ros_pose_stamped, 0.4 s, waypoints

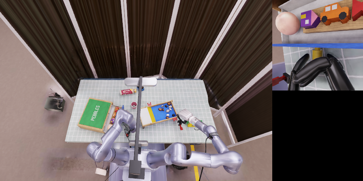R 304 -346 195, -32 33 -89, 84 54 -10, 17, tips -27 95 105, -48 109 131, -43 80 79, -55 82 65, -70 76 55. L 341 152 33, -43 42 -80, 83 -15 -53, 41, tips 27 90 117, 51 119 139, 44 69 83, 55 73 67, 70 70 57. Camera -106 -2 1348, 51 3 -86, 4 -100 -1
right_pose: {position: {x: 0.3044, y: -0.3457, z: 0.1950}, orientation: {x: -0.477, y: -0.846, z: -0.068, w: 0.229}}
right_gripper: {position: 0.0165}
right_thumb: {thumb_x: -0.0270, thumb_y: 0.0947, thumb_z: 0.1049}
right_index: {index_x: -0.0482, index_y: 0.1095, index_z: 0.1310}
right_middle: {middle_x: -0.0425, middle_y: 0.0796, middle_z: 0.0790}
right_ring: {ring_x: -0.0550, ring_y: 0.0816, ring_z: 0.0651}
right_little: {little_x: -0.0704, little_y: 0.0765, little_z: 0.0546}
left_pose: {position: {x: 0.3409, y: 0.1519, z: 0.0331}, orientation: {x: -0.758, y: -0.570, z: 0.049, w: 0.313}}
left_gripper: {position: 0.0406}
left_thumb: {thumb_x: 0.0272, thumb_y: 0.0897, thumb_z: 0.1167}
left_index: {index_x: 0.0509, index_y: 0.1194, index_z: 0.1385}
left_middle: {middle_x: 0.0442, middle_y: 0.0693, middle_z: 0.0828}
left_ring: {ring_x: 0.0550, ring_y: 0.0727, ring_z: 0.0666}
left_little: {little_x: 0.0705, little_y: 0.0704, little_z: 0.0569}

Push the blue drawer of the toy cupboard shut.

right_pose: {position: {x: 0.2637, y: -0.2477, z: 0.1758}, orientation: {x: -0.327, y: -0.927, z: -0.049, w: 0.178}}
right_gripper: {position: 0.0000}
right_thumb: {thumb_x: -0.0271, thumb_y: 0.0946, thumb_z: 0.1052}
right_little: {little_x: -0.0703, little_y: 0.0765, little_z: 0.0545}
left_pose: {position: {x: 0.3401, y: 0.1531, z: 0.0321}, orientation: {x: -0.758, y: -0.570, z: 0.048, w: 0.315}}
left_gripper: {position: 0.0463}
left_thumb: {thumb_x: 0.0270, thumb_y: 0.0900, thumb_z: 0.1162}
left_index: {index_x: 0.0509, index_y: 0.1185, index_z: 0.1383}
